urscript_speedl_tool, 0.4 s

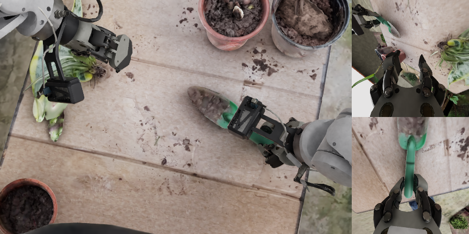R 172 995 154, -35 92 18, 51 3 86, 23. L -109 907 294, 62 77 -16, -75 64 19, 45. Camera 1024, 0 98 20, 100 0 0

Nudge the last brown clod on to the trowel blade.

speedl(in_tool([-0.013, 0.001, 0.027, 0.02, 0.01, 0.02]), a=5) # right
rq_move(255) # right
speedl(in_tool([0.000, 0.000, 0.000, 0.00, 0.00, 0.00]), a=5) # left
rq_move(160) # left
